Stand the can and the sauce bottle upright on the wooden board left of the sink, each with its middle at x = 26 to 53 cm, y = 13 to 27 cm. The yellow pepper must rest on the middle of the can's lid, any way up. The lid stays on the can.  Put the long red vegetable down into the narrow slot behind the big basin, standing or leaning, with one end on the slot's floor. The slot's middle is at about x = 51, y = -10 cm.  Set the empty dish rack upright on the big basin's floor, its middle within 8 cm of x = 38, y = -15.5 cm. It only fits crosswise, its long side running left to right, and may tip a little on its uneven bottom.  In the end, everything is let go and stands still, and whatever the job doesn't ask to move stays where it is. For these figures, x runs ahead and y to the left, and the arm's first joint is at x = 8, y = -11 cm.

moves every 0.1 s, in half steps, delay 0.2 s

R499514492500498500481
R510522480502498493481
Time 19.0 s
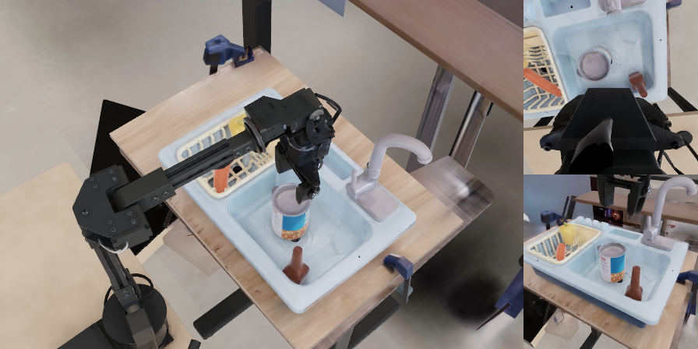C555 R513692378495600500453497588048

R510544456501492491490
R510558439500486489500
R512554426499490490500
R512544426497490491500
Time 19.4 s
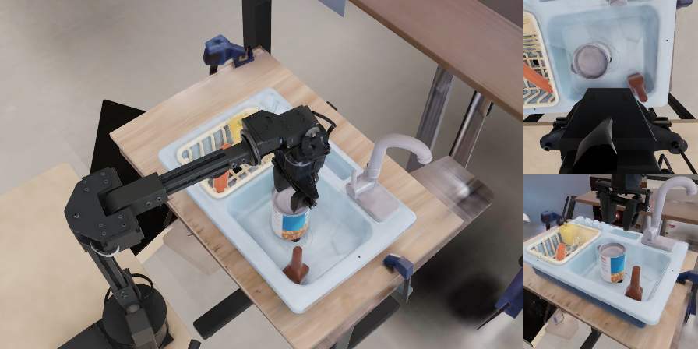C555 R512700375495600500444497583030

R512526445499496490500
R510512462499500492500
R512500479500502494500
R512496487500504494500
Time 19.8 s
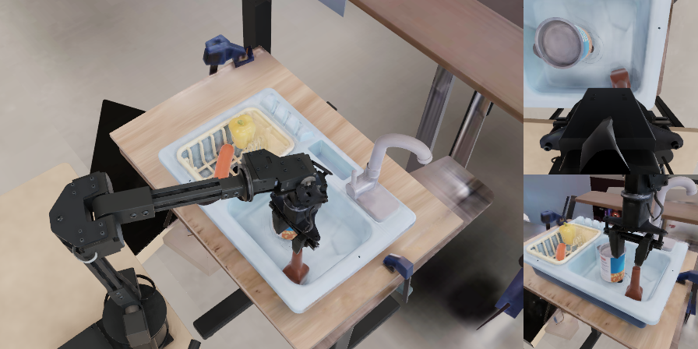C555 R512709365497600500436498577030

R513496489500504494500
R511496490500504494500
R511496490500504494500
R511494490500504494500
R508496493
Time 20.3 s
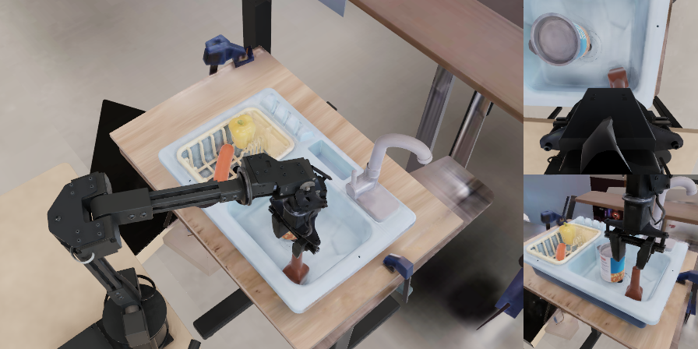C555 R512709364498600500436499577030

R505496496
R504498499
hold
hold
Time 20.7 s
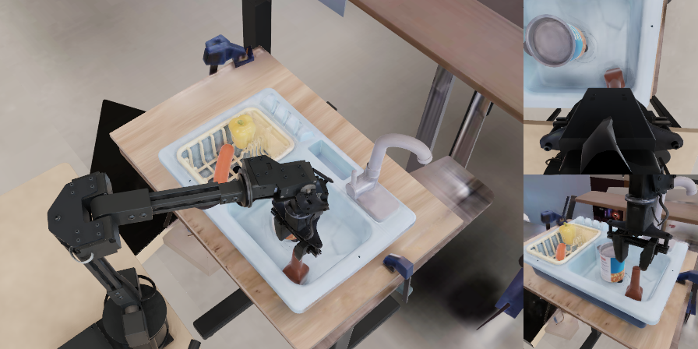C555 R513709363499600500437500578030

R502514499
R504526499
R504540499498502501500
R504552499
R502540499
